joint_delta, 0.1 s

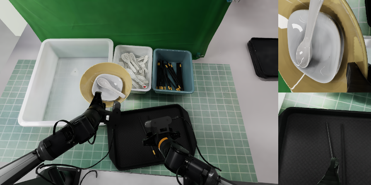R joints 59 70 -50 -28 50 58, 210 -95 172, 50 17 -85, 29 -96 -2, 53. L joints -48 75 -68 32 63 38, 284 137 239, 59 2 -81, -80 8 -59, 5. Camera 63 -19 845, 44 1 -90, 6 -100 2

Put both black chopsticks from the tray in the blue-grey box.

R566524572424472645501 L583478494469470554495
